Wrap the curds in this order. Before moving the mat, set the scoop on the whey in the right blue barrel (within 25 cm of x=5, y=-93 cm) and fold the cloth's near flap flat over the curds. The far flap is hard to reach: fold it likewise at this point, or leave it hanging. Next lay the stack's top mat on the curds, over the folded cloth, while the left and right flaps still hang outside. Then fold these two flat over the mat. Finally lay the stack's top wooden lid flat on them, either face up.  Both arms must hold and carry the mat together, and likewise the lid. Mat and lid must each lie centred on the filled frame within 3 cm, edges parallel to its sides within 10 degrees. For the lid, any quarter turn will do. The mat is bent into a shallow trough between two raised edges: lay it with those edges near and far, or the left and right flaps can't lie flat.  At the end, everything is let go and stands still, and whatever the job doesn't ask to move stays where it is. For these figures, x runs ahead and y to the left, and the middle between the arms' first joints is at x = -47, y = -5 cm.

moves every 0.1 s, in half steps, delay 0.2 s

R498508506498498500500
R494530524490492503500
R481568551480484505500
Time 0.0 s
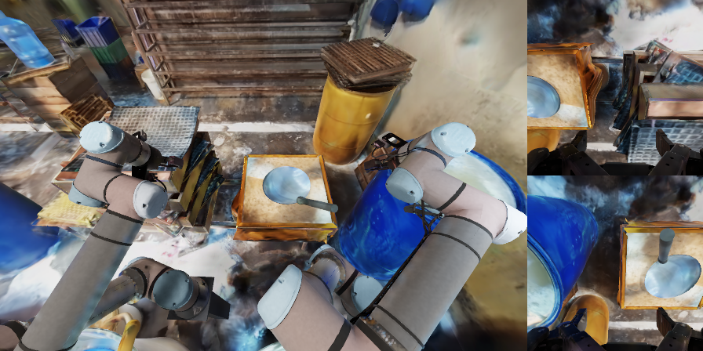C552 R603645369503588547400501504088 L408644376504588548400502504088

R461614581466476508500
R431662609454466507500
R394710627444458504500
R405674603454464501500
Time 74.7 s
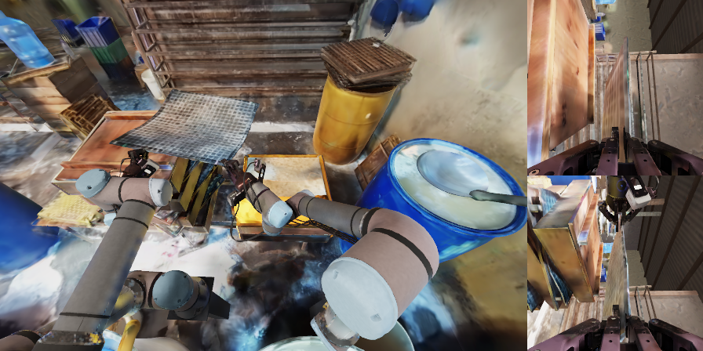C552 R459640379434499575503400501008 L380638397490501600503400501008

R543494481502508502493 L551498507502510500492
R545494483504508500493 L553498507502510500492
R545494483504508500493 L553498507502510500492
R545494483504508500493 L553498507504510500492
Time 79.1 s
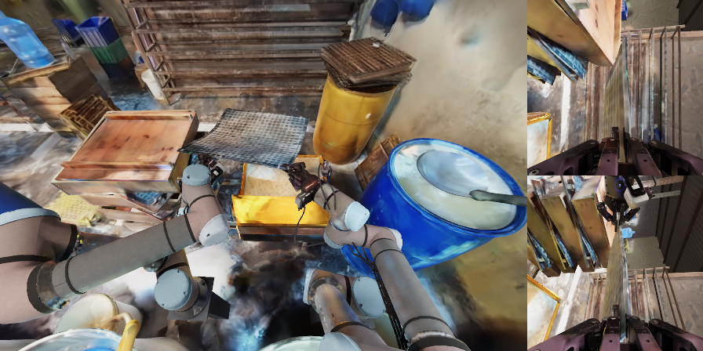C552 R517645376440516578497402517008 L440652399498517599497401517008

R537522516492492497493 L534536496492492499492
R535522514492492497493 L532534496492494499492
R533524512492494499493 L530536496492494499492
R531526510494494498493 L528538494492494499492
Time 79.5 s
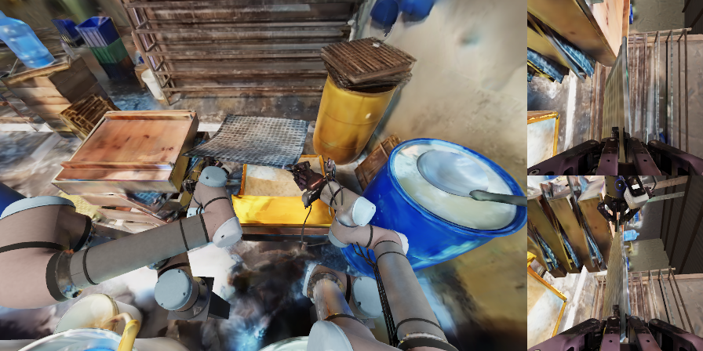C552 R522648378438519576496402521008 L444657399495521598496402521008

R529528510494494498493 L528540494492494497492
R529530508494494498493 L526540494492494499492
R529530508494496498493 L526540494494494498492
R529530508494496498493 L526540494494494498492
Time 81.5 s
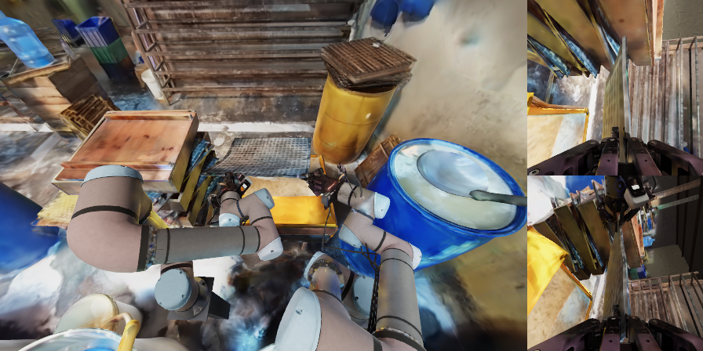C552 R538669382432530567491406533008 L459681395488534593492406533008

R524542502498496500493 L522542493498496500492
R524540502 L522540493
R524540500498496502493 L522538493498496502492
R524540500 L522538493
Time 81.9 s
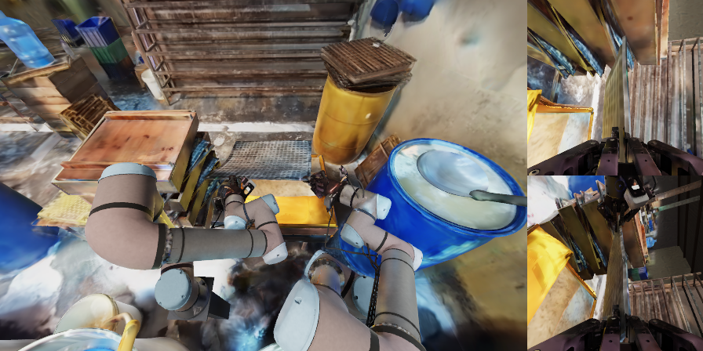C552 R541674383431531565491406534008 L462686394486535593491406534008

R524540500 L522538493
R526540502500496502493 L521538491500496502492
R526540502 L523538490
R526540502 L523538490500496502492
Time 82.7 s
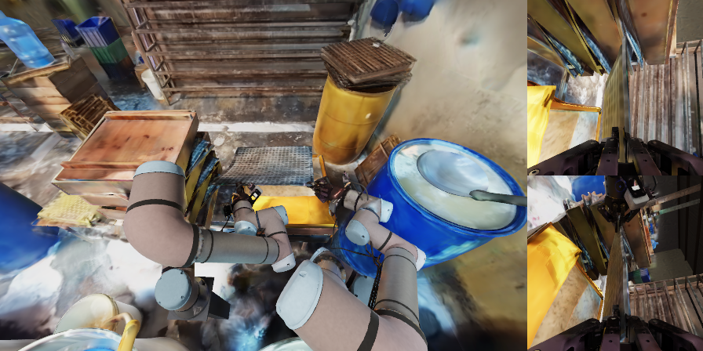C552 R547685383428531563491407535008 L468696392483536592492407535008

R528536502 L526532492502496502492
R530538502502496502493 L526532492
R530538502 L526532492502496502492
R530538502502496504493 L526532492502496504492
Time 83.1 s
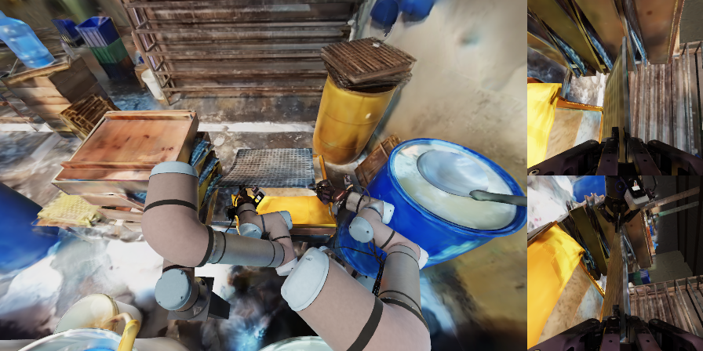C552 R550689383427530562492407535008 L470700391482536592492407535008

R530538502 L526530492504496504492
R528536502 L524530492504496504492
R528536502504498504493 L526528492504496504492
R530536502 L526528492504496504492
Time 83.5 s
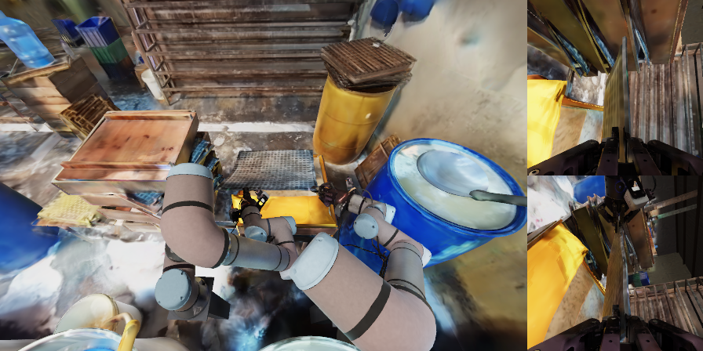C552 R553694383426528561492406534008 L474703390480535592492406534008

R530536502504496504493 L528526492504496504492
R532536502504496502493 L528526492504496504492
R532536502506496502493 L530526492504498504492
R532538502506496502493 L530528492504498502492
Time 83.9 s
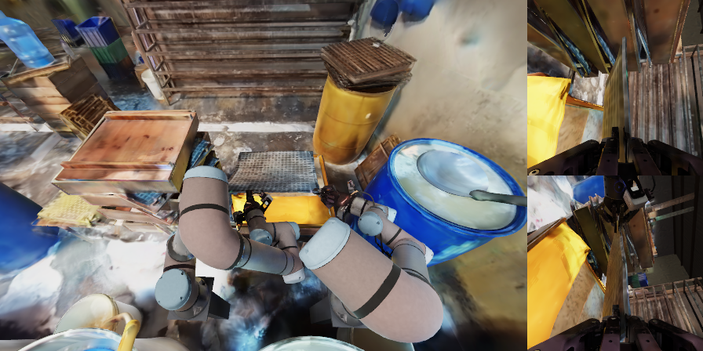C552 R556699383425527560493406533008 L477707389478533592493406533008

R532538502506496504493 L530528492504498504492
R532536502504498504493 L528526492504498502492
R532536502504498504493 L530526494506498504492
R534536502 L530524494506496504492
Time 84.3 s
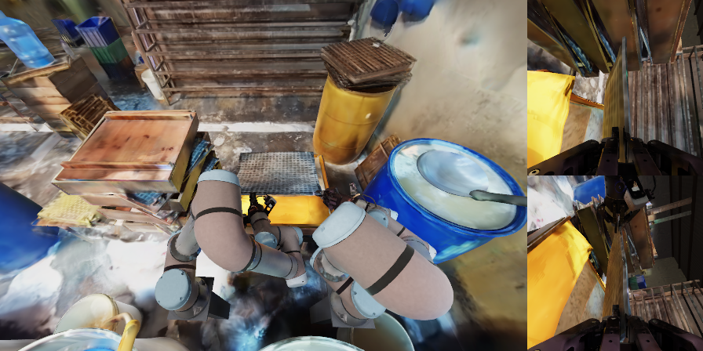C552 R560703383423524559494405531008 L480710388476532592494405531008

R534536502504498504493 L532524494506496504492
R536536502506498504493 L532524494506498504492
R536536502506498504493 L532524494506498504492
R536536502506498504493 L532524494506498504492
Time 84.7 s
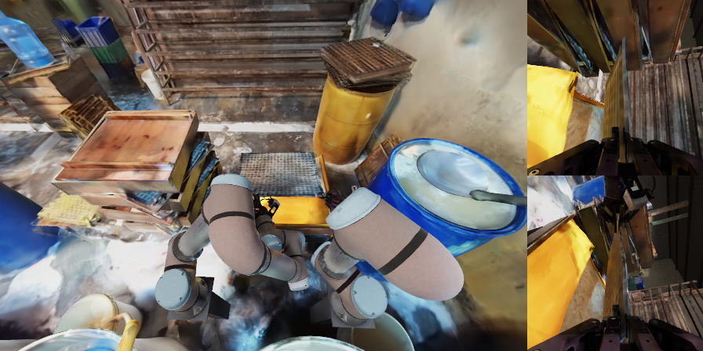C552 R564708383422522559495405530008 L484713387474530592495405529008

R536534502506498502493 L534524496506498504492
R534532502504498502493 L532524496504498504492
R534532504504498502493 L532524498
R534534506 L532524500504498504492
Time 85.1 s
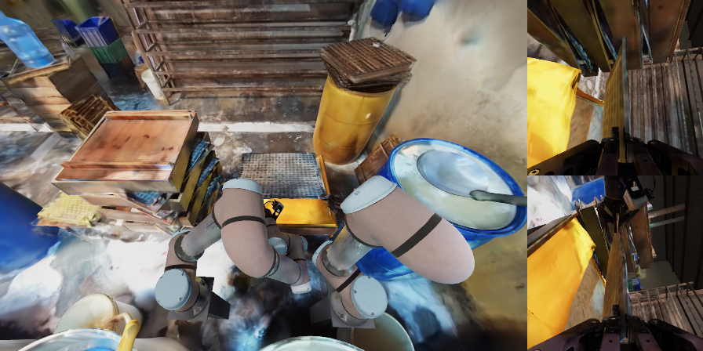C552 R567712383421520559497404528008 L487716386473527592496404527008

R536534506502498504493 L532524502
R537534508 L534524502
R537534508502498504493 L534524504502500504492
R537536508 L534524504
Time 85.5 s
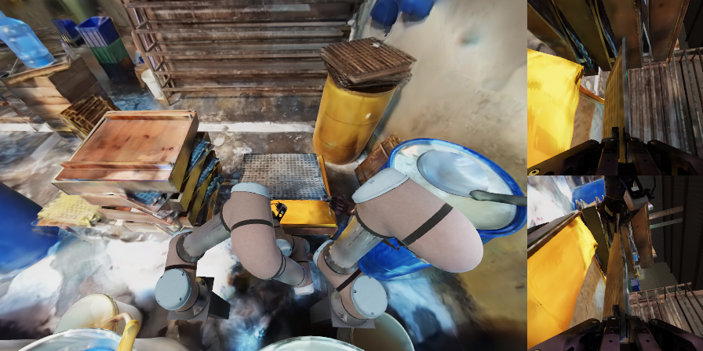C552 R571716384421518558497404527008 L491719386472526592498404526008

R537536508504498504493 L534524504502500504492
R535534508 L532522504
R532536506 L528526502
R528538502 L526530500502498502492
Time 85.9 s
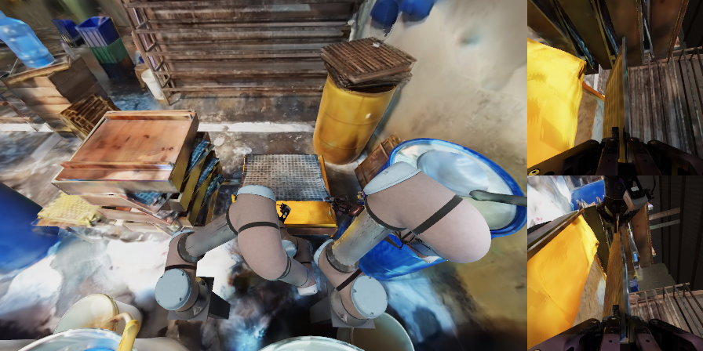C552 R575720385420516558499403526008 L495722387471525592499403526008

R526542500 L524534498
R524544498 L522538497
R524546498500500502493 L520540497502500502492
R522546497 L520542495
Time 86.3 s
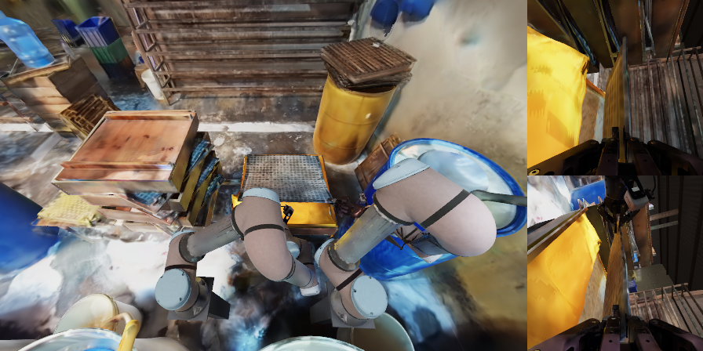C552 R579724385420515558500403525008 L499726387470524592500403525008

R522546497 L520542497
R520542497 L518538497
R500500500 L500500500
R500500500 L500500500
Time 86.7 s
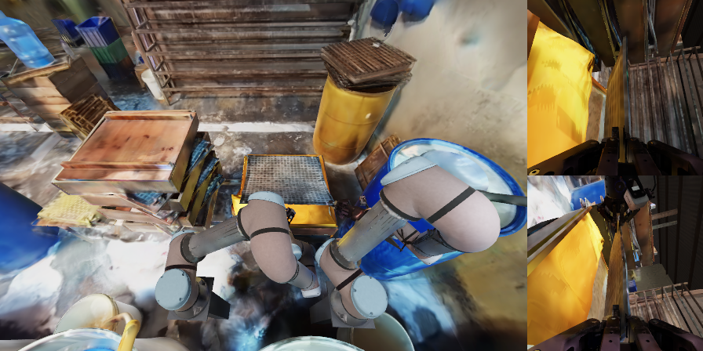C552 R581730385419514557501403525008 L501730386470523593500403524008

R496494500 L496494500
R496496500 L496494500
L498494500
L498496500
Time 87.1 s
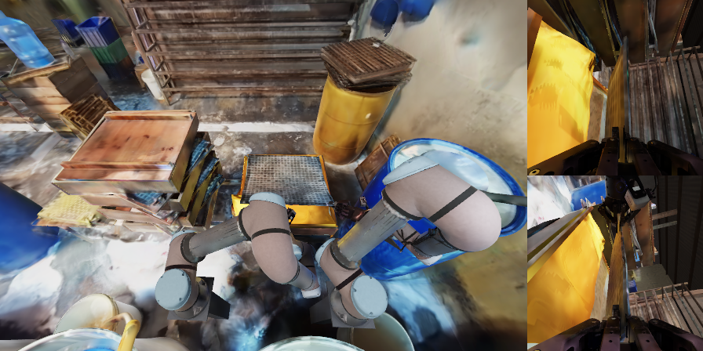C552 R581731384419514557501403525008 L501730386470523593501403524008

hold
hold
hold
hold
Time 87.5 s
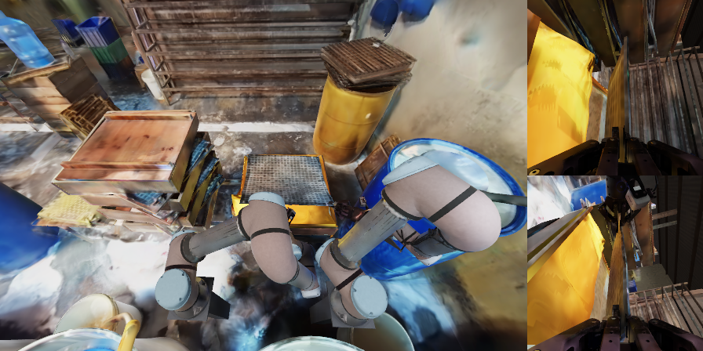C552 R581731384419514558501403525008 L501730386470523593500403524008

hold
R506498500 L504500500
R510496499 L508498499
R514498497 L512500497
R516500497 L514500497
R514504495 L512506497
R512510495 L508512495
R508510495 L504514498
R506512496 L502516496
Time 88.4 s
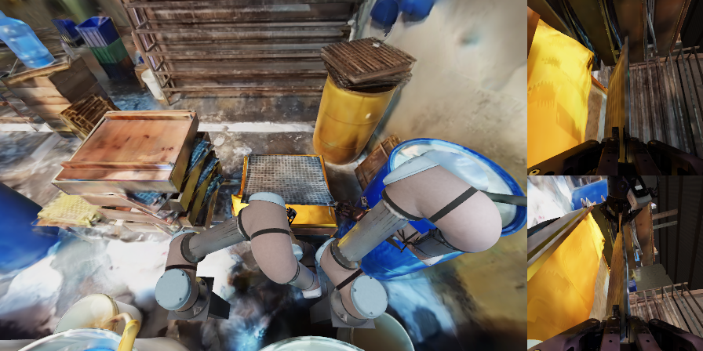C552 R582730384420514558500403525008 L502729386471523593500403524008

R504512498 L502516496
R504512498 L500518496
R502512498 L500516496
R502512498 L500516498
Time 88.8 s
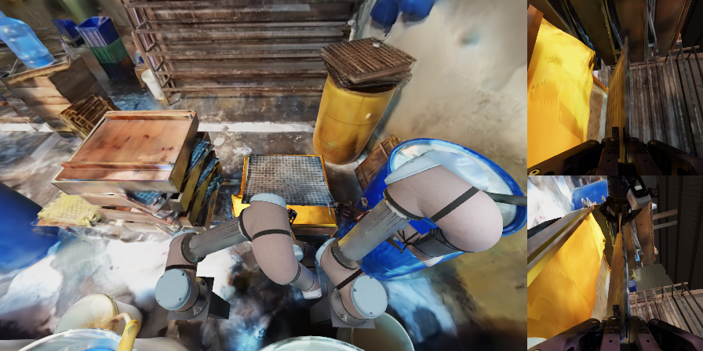C552 R583732384420514558500403525008 L503730386471523593500403524008

R502512498 L500516498
R502510498 L498516498
R502510498 L498514498
R502510498 L498514498
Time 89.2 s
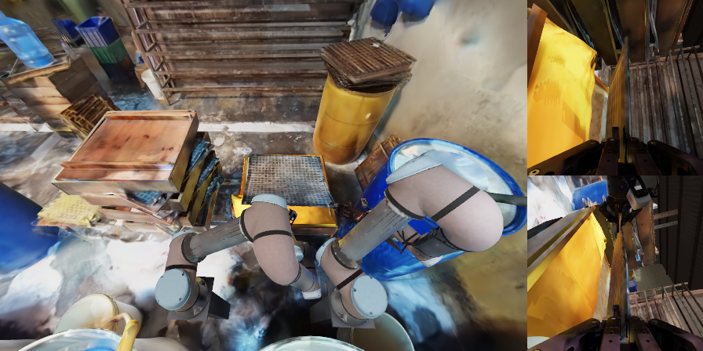C552 R583733384420514558500403525008 L503732385471523593500403524008

R502508498 L498512498
R502508498 L498514498
R502508498 L498514496
R502508498 L498514496
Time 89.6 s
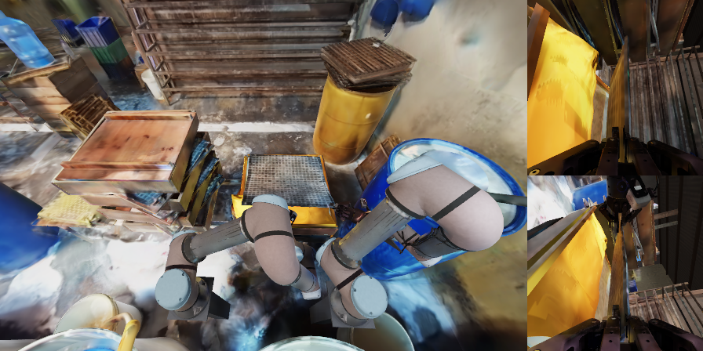C552 R583734384419514558500403525008 L503733385471523593500403524008

R502510498 L498514496
R502510498 L498514498
R502510498 L498514498
R502508498 L498512498
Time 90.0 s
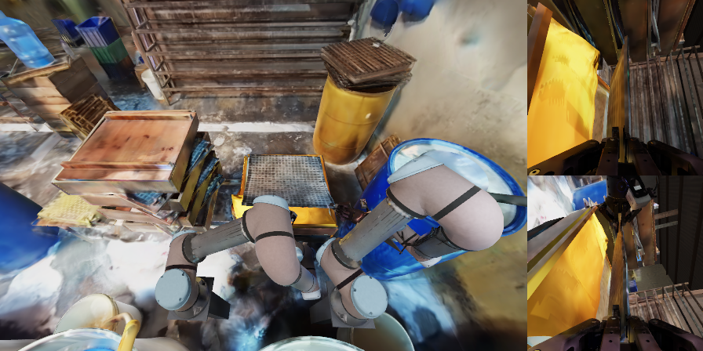C552 R583735384419514557500403525008 L503734385471523593500403524008

R502506498 L498510498
R502504498 L498508498
L498506498
L498506498
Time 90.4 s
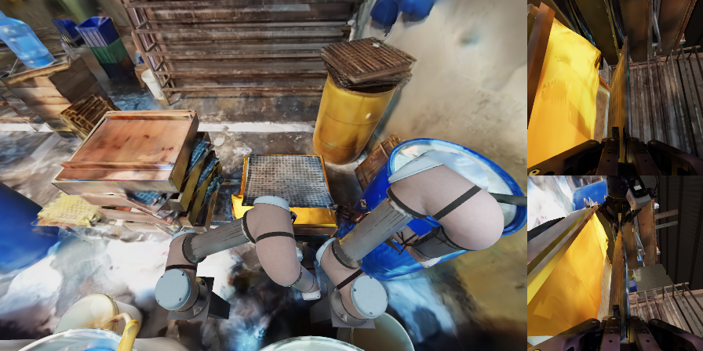C552 R583735384419514558500403525008 L503735385471523593500403524008

L498504498
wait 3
R502508496 L498508498
R502514496 L498516496
R502514494 L498516496
R502518494 L498518494
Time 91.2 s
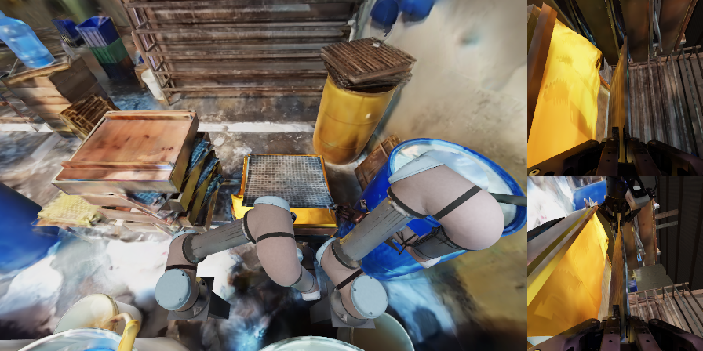C552 R583736383419514558500403525008 L503735385471523593500403524008

R502518494 L498520494
R502518494 L498520494
R502518494 L500520494
R502518494 L498520494
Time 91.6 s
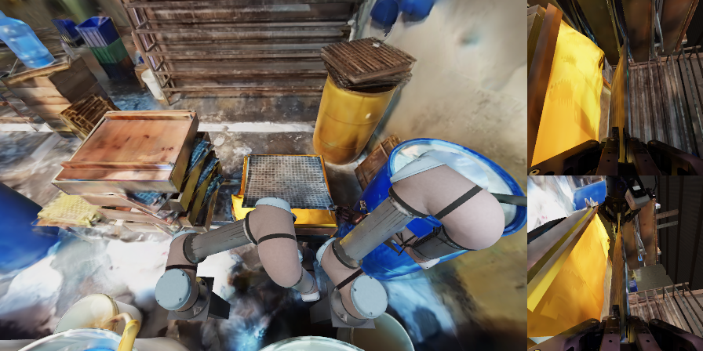C552 R583737383419514558500403525008 L503737384471523593500403524008

R502516494 L498520494
R500516494 L498518496
R500514494 L498516496
R502514494 L498514496
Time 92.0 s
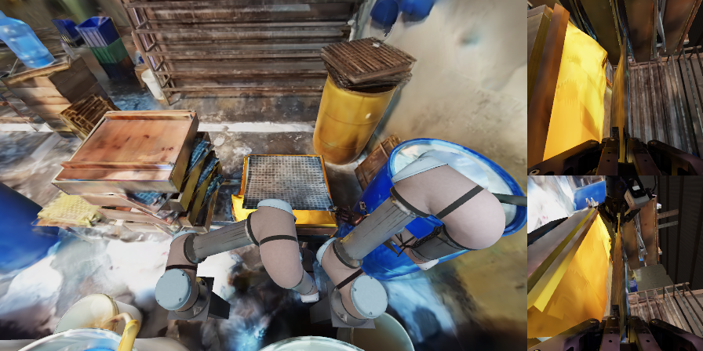C552 R583739382420514558500403525008 L503740384471523593500403524008

R502512494 L500512496
R502512494 L500512496
R502510496 L500512496
R500510496 L500510496
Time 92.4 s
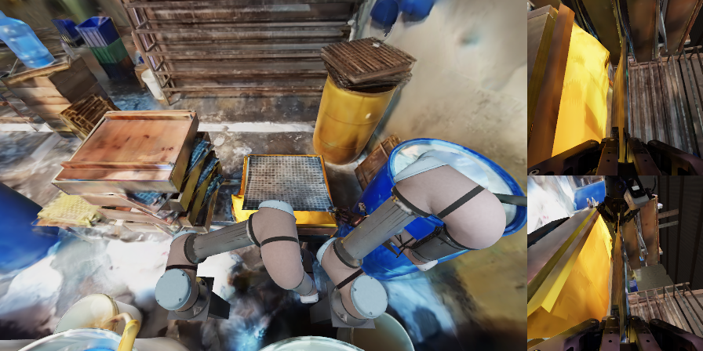C552 R583741382420514558500403525009 L503741383471523593500403524008

R500508496 L498508498
R500508496 L498508498
R500508496 L498508498
R500510496 L498510496
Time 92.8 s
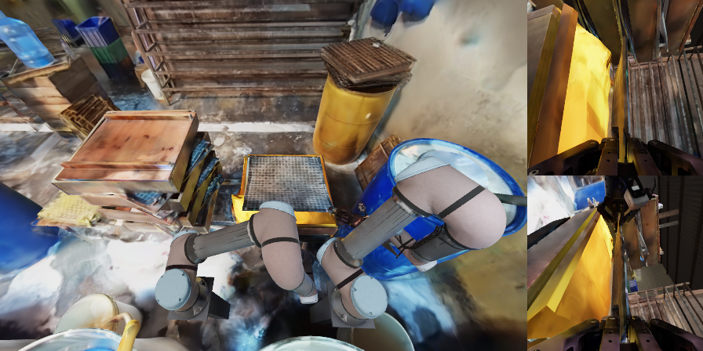C552 R583742382420514558500403525009 L503742383471523593500403524008

R500510496 L500510496
R500510496 L500510496
R502510496 L500510496
R502508496 L500510496
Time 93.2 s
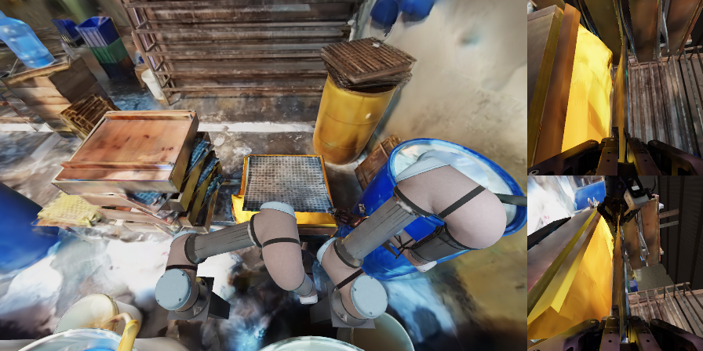C552 R583743381420514558500403525009 L503743383471523593500403524008

R500508496 L500508496
R500506496 L498506498
R500504496 L498506498
R500504496 L498504498
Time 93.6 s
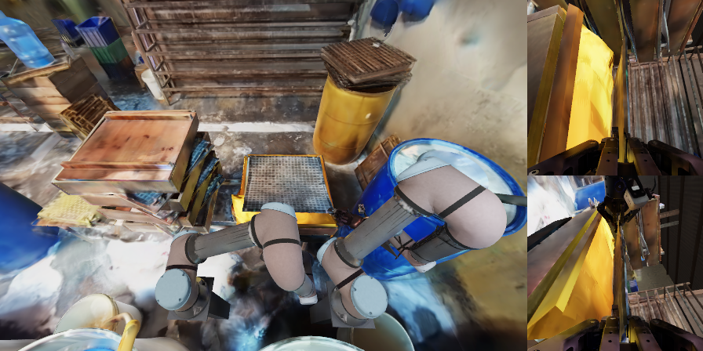C552 R583743381420514558500403525009 L503744383471523593500403524009

hold
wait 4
R500500500500500502527 L500500500498500502528
R500500500500500502527 L500500500498500502528
R500500500500500502527 L500500500498500502528
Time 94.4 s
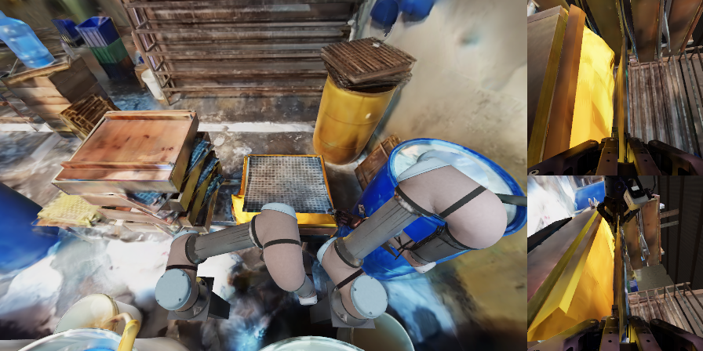C552 R583744381420514558500403525010 L503745382470523593500403524009

R502500500500500500527 L500500500500500500527
R502500500500500500518 L502496502500500500519
L502496502
L502496502
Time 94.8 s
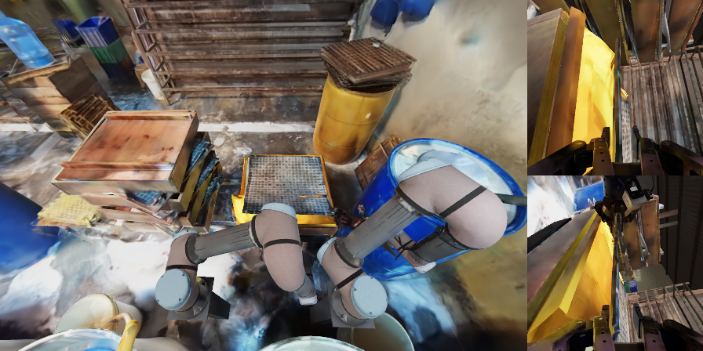C552 R583744381419514558501403525035 L502745382470523592501403525034

L502496502
hold
hold
hold
hold
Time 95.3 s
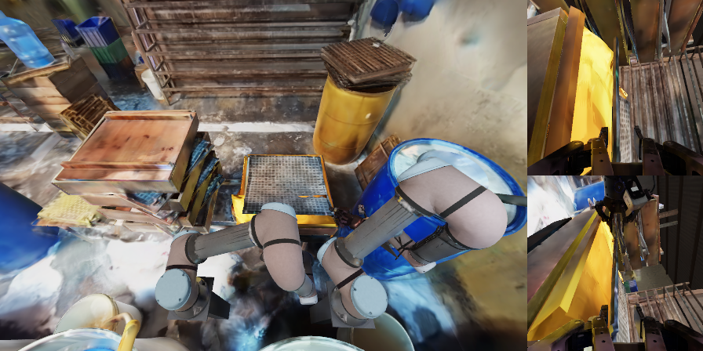C552 R583744381419514558501403525036 L503745382470523592501403525036

hold
R508498493 L503500488
R517494489 L504498476
R527492484500498500500 L508498465
R533490480 L507498455
R537490478 L509496453
R539488477500496502500 L509496451
R539488477 L509496449
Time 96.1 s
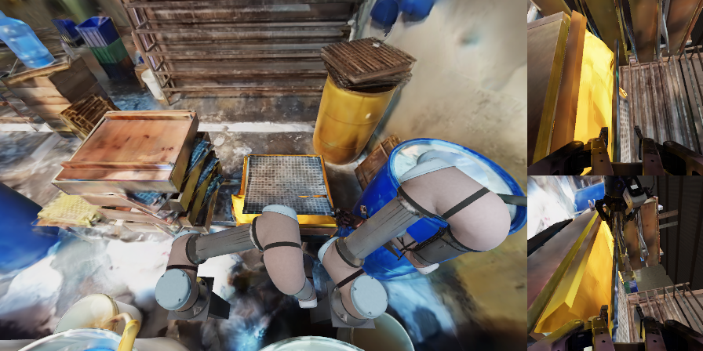C552 R586743379419514557501403525036 L504744379470523593501403525036

R535490480 L507496455
R533484482496502502500 L498490464494504506500
R531478484492508503500 L488482475489508511500
R531472486486512503500 L479474481483512515500
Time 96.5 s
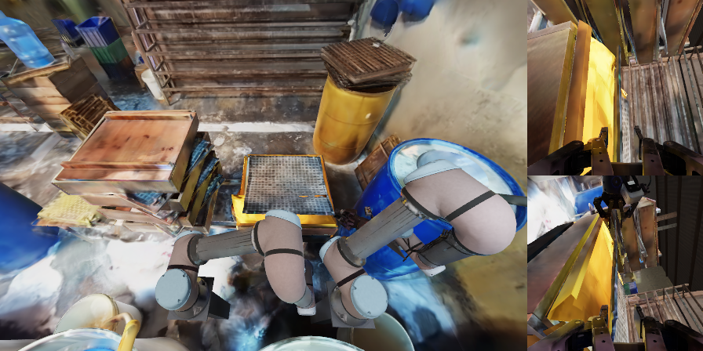C552 R590742376418513556501403525036 L505743374470523593501403525036

R524478492484516503500 L472476496479514517500
R518484499482518501500 L468480506479516517500
R514492505482518501500 L465484516479516517500
R511498509484520501500 L464488524479516515500
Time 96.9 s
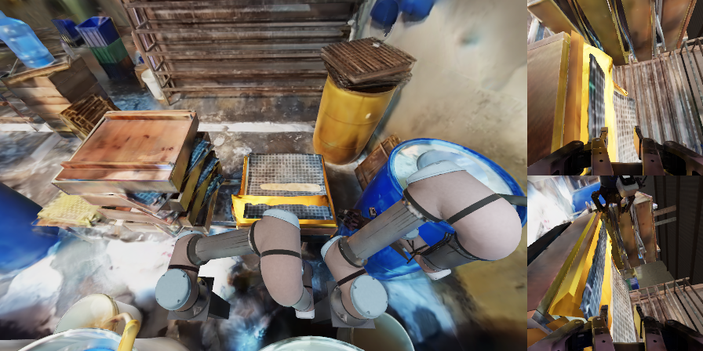C552 R594740375421515559503404529036 L503740371473527592508405530036

R509500511486518501500 L466490524481514513500
R509500511486518503500 L466490526481516515500
R509498511486518503500 L466490526483516515500
R511498509486516503500 L464490526483518517500
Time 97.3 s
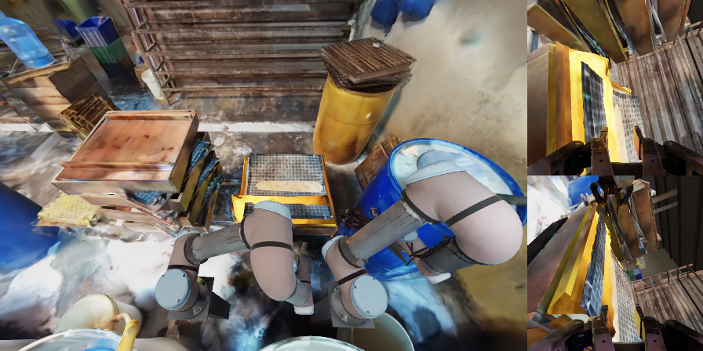C552 R595739375425519563506407536036 L499738374477533591516409537036

R511496509486516503500 L464490526483518517500
R509496507488514503500 L469492522485516515500
R509498509490514503500 L469492522487516515500
R509498511490514505500 L467494522487516515500
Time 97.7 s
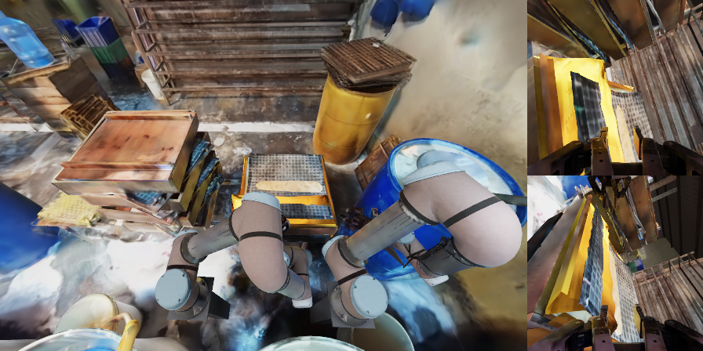C552 R596739377429522567510409541036 L495737377481539590525413542036

R509500511490514505500 L466496524485518515500
R509500513488514505500 L462498527485520517500
R507500512490512505500 L468498524487518515500
R507500512490512503500 L466500524487518515500
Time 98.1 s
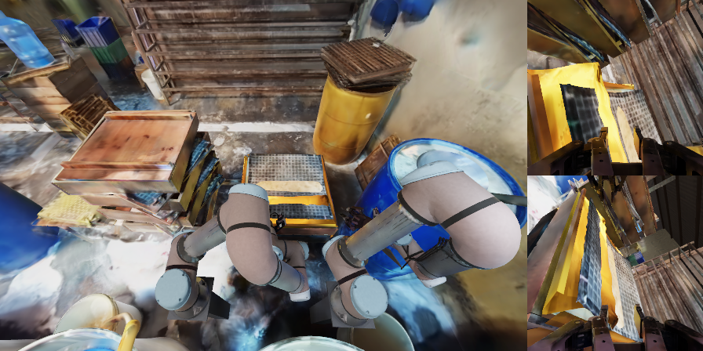C552 R598739378433524570514411544036 L491736380485542589534417545036

R507500512490510505500 L466502524487520515500
R507500514490510505500 L464502526487520515500
R507500514490510505500 L464504528487522517500
R505500514492510505500 L468504524489520515500
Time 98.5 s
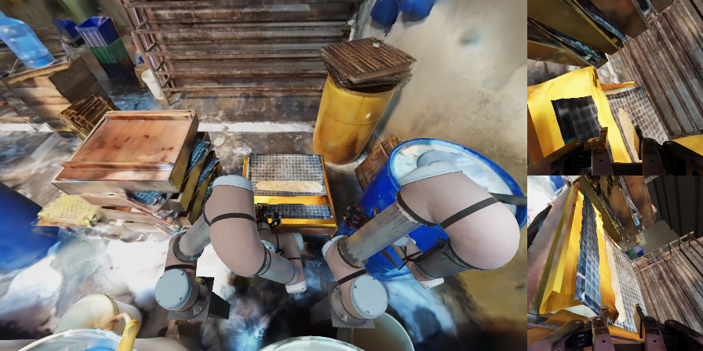C552 R599739379436527572517413547036 L487735383489546588542422546036

R505500514492508505500 L468504524491520515500
R505502516492508505500 L468506524491522515500
R507502516490508505500 L466508526491522515500
R507504518490508505500 L464508526491524515500
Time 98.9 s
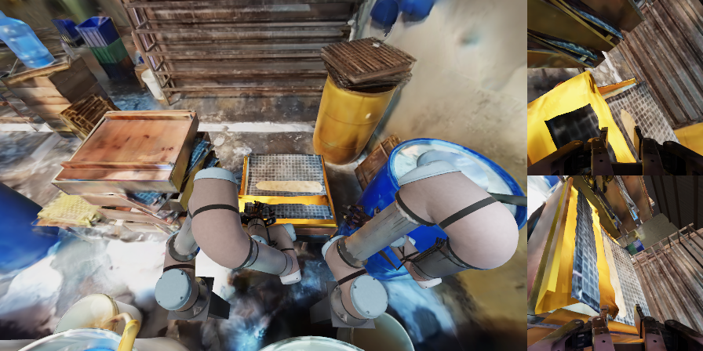C552 R600739381439528574521416550036 L483735387493550587551427546036

R505504516492508505500 L470508524491522515500
R505504516492508505500 L468508524493522514500
R505506516492506505500 L468510524493522514500
R505506518490506505500 L466512526493524514500
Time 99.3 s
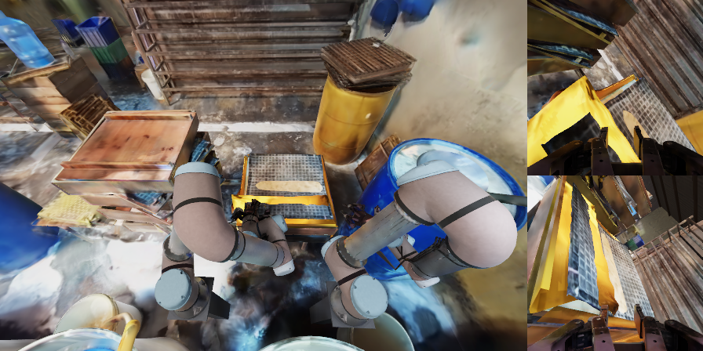C552 R601740383441530575524418552036 L478736390498552585560432543036

R507506520490506505500 L466512526493524514500
R505506518492506505500 L470512524493522513500
R505508520492506505500 L470514524495524512500
R507508520492506505500 L470514524495524510500
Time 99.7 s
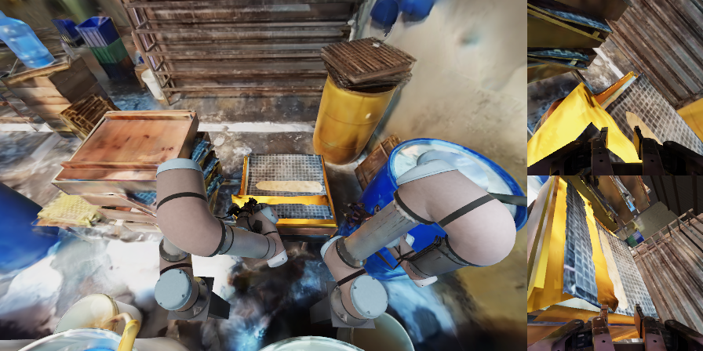C552 R602740385442532575527420554036 L474737393502555584568438539036

R507510522490506505500 L468516524495526512500
R507510522490506505500 L466518524495528512500
R507510522490504505500 L469516522497524510500
R507512522490504505500 L469518522497526510500
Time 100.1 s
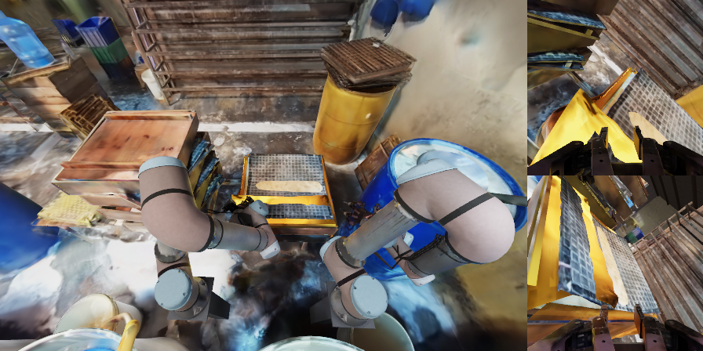C552 R603741387444534575529423556036 L470738396507557582574442533036

R508512524490504505500 L469520522497526510500
R508514526490506505500 L469522522497526510500
R508514526490506505500 L467522522497528510500
R508514526490506505500 L469522520499526510500
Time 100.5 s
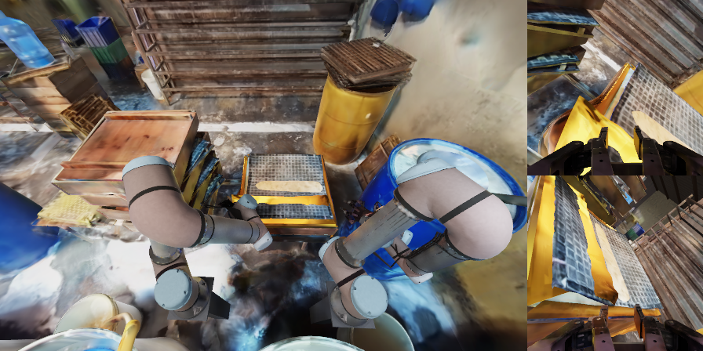C552 R604743389444536575532426559036 L466740399513558580580446526036

R508516526490506507500 L469522520499526510500
R510516527490506507500 L469524520499526508500
R510518529490506507500 L469526520501528508500
R510520531490508505500 L469528522501528508500
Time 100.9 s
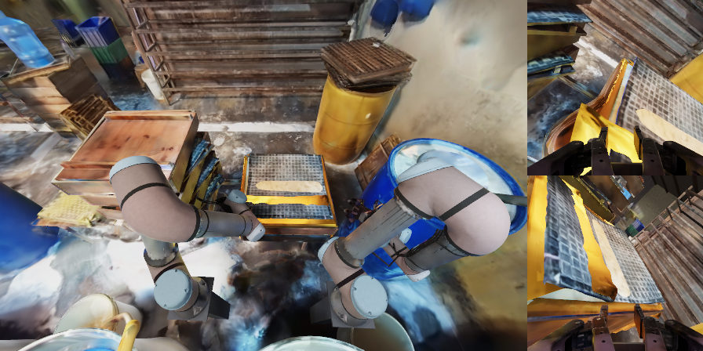C552 R605744392446538575535429561036 L462743402519560578585450518036

R508518530490508505500 L471528520501526508500
R508520530490508505500 L471528518501526510500
R508520530490508505500 L471528518501526510500
R508522532488510505500 L471530520501528510500
